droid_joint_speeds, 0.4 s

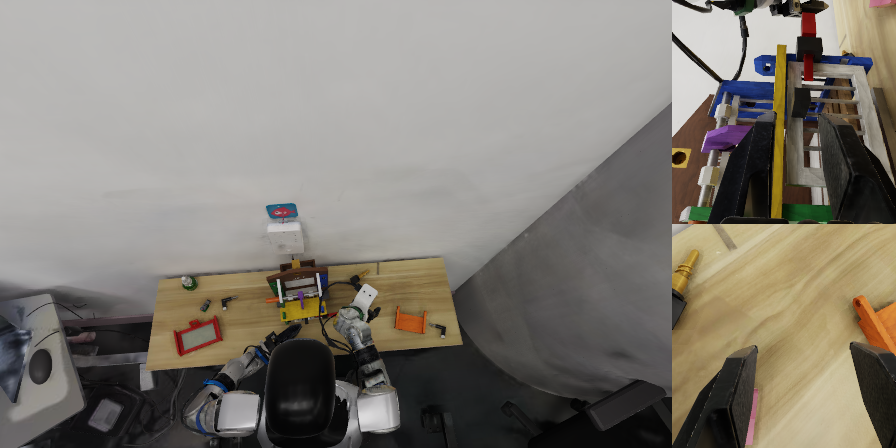R joints -24 -6 15 1 52 32 -80, 283 -175 78, 44 -53 -72, -62 -76 19, 48. L joints -7 40 -35 13 77 -22 43, 207 50 113, 61 -79 0, 0 0 -100, 21. Camera 30 -40 1205, 43 -2 -90, -1 -100 2

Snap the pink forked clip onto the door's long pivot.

[-0.03, 0.16, -0.24, -0.06, 0.43, 0.05, -0.11, 0.40, 0.00, 0.00, 0.00, 0.00, 0.00, 0.00, 0.00, 0.73]
